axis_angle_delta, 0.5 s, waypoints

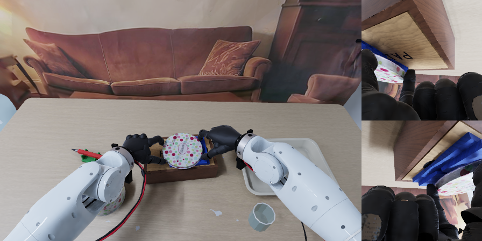R 511 -103 96, -7 75 -66, -100 -9 0, 60, tips -11 -112 197, -6 -187 201, -6 -136 119, 4 -134 105, 26 -135 103. L 496 61 92, 6 -74 -67, 100 9 0, 58, tips -1 118 198, 7 191 197, -1 143 106, 14 142 90, 39 133 86. Camera 89 -14 686, 69 0 -73, -1 -100 -1

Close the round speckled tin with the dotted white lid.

right position: 0.0 0.6 0.0; rotation: -0.75 -0.66 -0.10 0.2; gripper: 5.9; thumb: 0.0 0.0 0.0; index: 0.0 0.0 0.0
left position: 0.1 -0.8 0.1; rotation: -0.77 -0.63 0.00 0.1; gripper: 6.0; thumb: 0.1 0.1 0.0; index: 0.1 -0.1 0.0
